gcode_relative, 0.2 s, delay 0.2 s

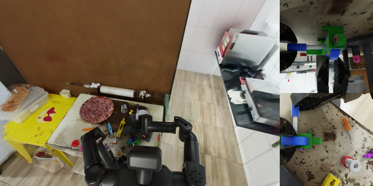R 377 88 67, -13 26 -96, 90 43 -1, 18. L 287 64 37, 69 -68 -24, 11 -23 97, 16. Camera -121 26 1207, 68 1 -73, 4 -100 2

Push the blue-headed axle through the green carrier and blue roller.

T1 G91 G1 X0.0 Y0.0 Z0.0 A0.0 B0.0 C0.0 S0.0
T2 G91 G1 X1.6 Y0.8 Z0.1 A0.0 B0.0 C0.0 S0.0
